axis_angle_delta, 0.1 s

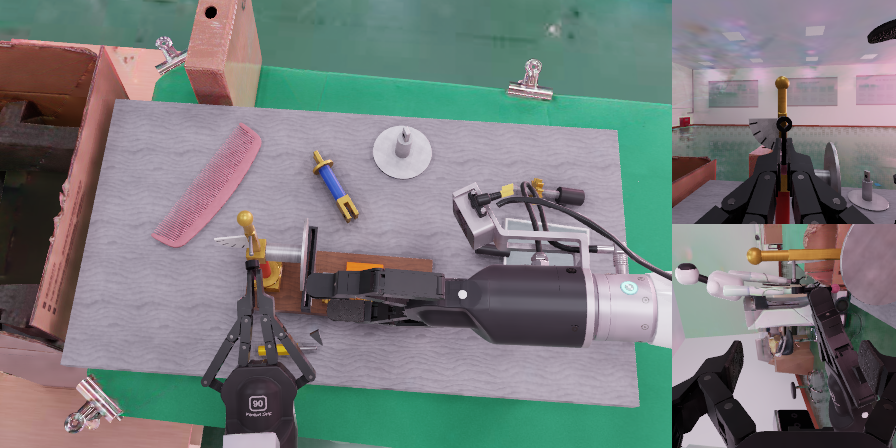R 378 32 368, 0 98 -17, 1 -17 -98, 90. L 400 99 332, 94 12 33, 13 -99 0, 4. Camera 232 3 990, 34 3 -94, 8 -100 0

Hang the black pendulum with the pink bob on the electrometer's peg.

right position: 0.0 0.0 0.0; rotation: -0.26 0.33 0.91 0.1
left position: 0.1 -0.1 0.3; rotation: -0.44 -0.75 0.49 0.3; gripper: 0.0
